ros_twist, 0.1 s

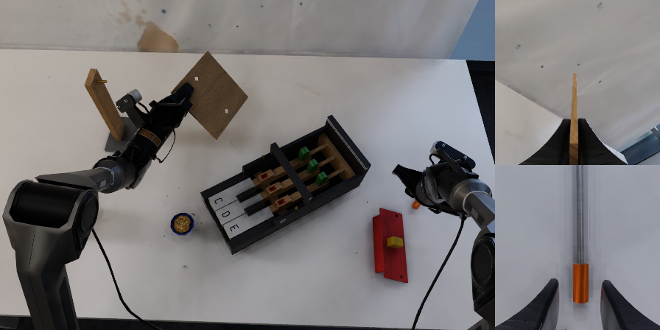R 357 -370 47, 26 -21 -94, -62 -78 0, 30. L 534 158 173, 90 -43 -4, -25 -60 76, 4. Camera -7 6 875, 46 2 -89, 3 -100 0

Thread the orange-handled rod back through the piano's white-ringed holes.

right_twist: {linear: {x: 0.000, y: 0.000, z: 0.000}, angular: {x: 0.00, y: 0.00, z: 0.00}}
right_gripper: {position: 0.030}
left_twist: {linear: {x: 0.038, y: -0.106, z: -0.040}, angular: {x: -0.59, y: 0.30, z: -0.25}}
left_gripper: {position: 0.000}
